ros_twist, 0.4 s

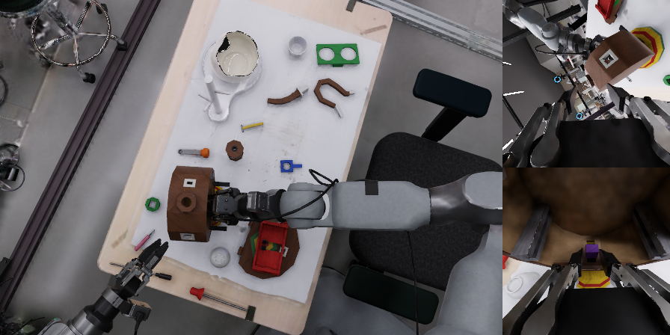R 512 -184 59, 63 45 -64, 58 -82 0, 32. L 511 -72 234, 1 -97 -26, 38 24 -89, 56. Camera 399 -233 1037, 8 -11 -99, -78 -62 1

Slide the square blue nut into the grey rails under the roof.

right_twist: {linear: {x: -0.038, y: -0.027, z: 0.035}, angular: {x: 0.00, y: 0.00, z: 0.00}}
right_gripper: {position: 0.034}
left_twist: {linear: {x: 0.000, y: 0.000, z: 0.000}, angular: {x: 0.00, y: 0.00, z: 0.00}}
left_gripper: {position: 0.056}
